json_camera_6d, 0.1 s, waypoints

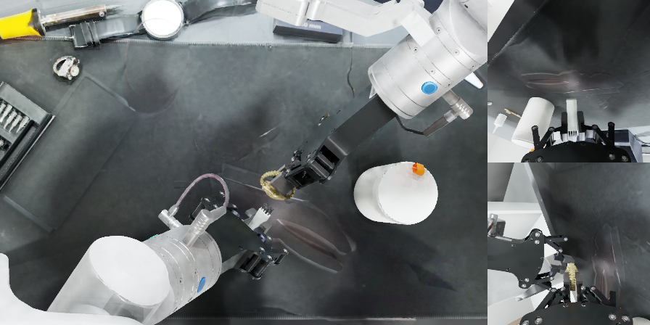R 41 15 617, -63 56 54, 25 -51 82, 6. L 10 64 644, 40 -12 91, -73 -64 24, 12. Camera 726, 8 -6 -100
{"right": {"position": [0.041, 0.015, 0.617], "rotation": [-0.735, -0.653, -0.180, 0.253, -0.511, 0.822], "gripper": 0.006}, "left": {"position": [0.010, 0.064, 0.644], "rotation": [-0.556, 0.759, 0.340, -0.729, -0.641, 0.238], "gripper": 0.012}}

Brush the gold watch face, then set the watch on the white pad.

{"right": {"position": [0.041, 0.016, 0.617], "rotation": [-0.734, -0.654, -0.180, 0.252, -0.510, 0.823], "gripper": 0.000}, "left": {"position": [0.013, 0.058, 0.640], "rotation": [-0.553, 0.758, 0.346, -0.730, -0.641, 0.237], "gripper": 0.000}}
